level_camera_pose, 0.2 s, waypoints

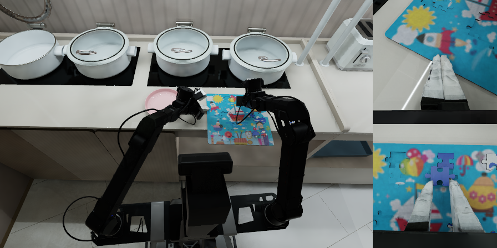R 290 769 641, 1 74 67, 100 1 -2, 24. L 109 794 610, 76 50 40, 46 1 -89, 0. Camera 809, 0 84 55, 100 0 0
R573692410501574567600501498024 L527699403576550540546501411000

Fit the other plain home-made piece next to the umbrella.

R574695410501574567600501498019 L527699403576551540547500412000
